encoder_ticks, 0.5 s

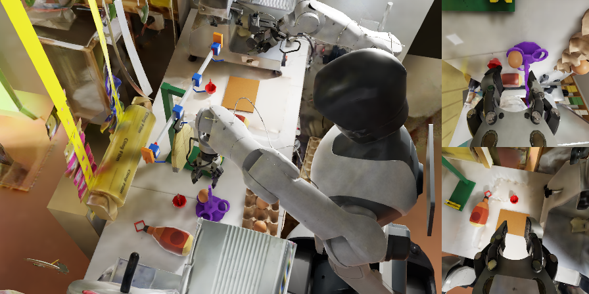R joints 33 11 -1 -110 4 -5 63, 432 -457 232, 74 19 -65, 25 -97 0, 37. L joints 138 98 -133 -67 -30 -44 -74, 455 65 101, 3 34 -94, -99 11 0, 51. Camera 239 700 1335, 14 -53 -84, -97 -26 1
2419,2178,2038,798,2099,1990,2765,37,3614,3160,533,1281,1702,1549,1206,51

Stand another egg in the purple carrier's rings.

2419,2178,2038,798,2099,1990,2765,38,3461,3129,510,1179,1584,1544,1148,52
